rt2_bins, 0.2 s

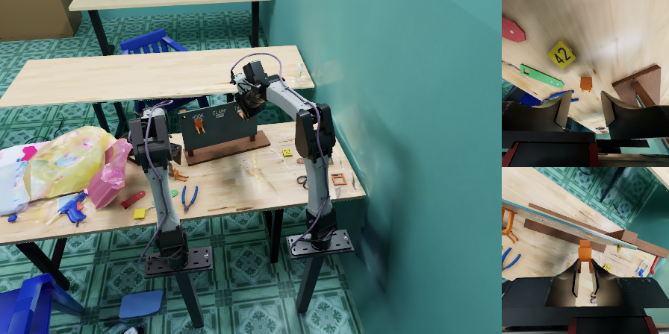R 466 -55 209, 61 29 -74, 51 -85 9, 23. L 376 246 58, 3 7 -100, 92 -40 0, 62. Camera -539 74 974, 69 -10 -72, -14 -99 0

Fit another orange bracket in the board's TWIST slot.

0 129 128 128 128 128 128 227 128 128 128 128 128 128 75
